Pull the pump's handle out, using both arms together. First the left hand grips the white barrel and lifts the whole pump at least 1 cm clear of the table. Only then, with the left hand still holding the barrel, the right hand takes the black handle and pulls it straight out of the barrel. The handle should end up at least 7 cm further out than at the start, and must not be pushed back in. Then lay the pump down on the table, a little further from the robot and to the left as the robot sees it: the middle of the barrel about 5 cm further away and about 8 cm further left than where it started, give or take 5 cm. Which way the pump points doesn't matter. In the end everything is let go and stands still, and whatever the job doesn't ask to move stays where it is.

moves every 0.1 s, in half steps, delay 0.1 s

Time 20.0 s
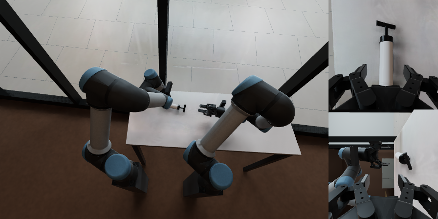C562 R564761394403502525502600500055 L511770412541591490475500403070

L499504497
L499504497
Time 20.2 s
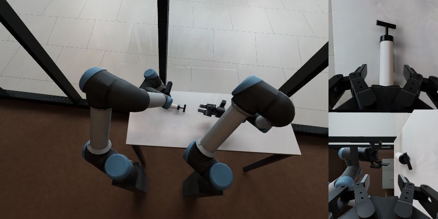C562 R563761394403502525502600500055 L511770412541591490475501403070

L499504497
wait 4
L503510497
L508520496
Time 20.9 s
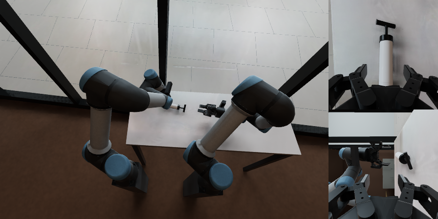C562 R563761394403502525502600499055 L511770411541591490475500403070

L519540494
L526554492
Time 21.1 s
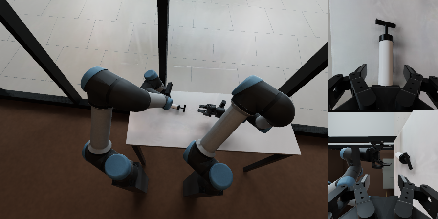C562 R563761394403502525502600499055 L512773411541591490475500403070

L524554491
L515544493
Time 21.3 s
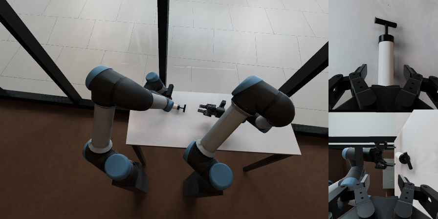C562 R563761394403502525502600499055 L515779410541591490475500403070

L508526496
L505516498
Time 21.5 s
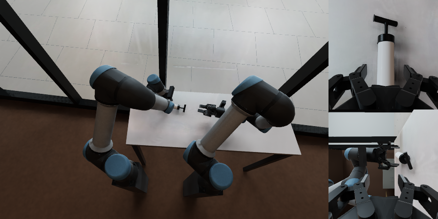C562 R563761394403502525502600499055 L515782410541591490475500403070

L504506499500500500493
L504504499500500500493
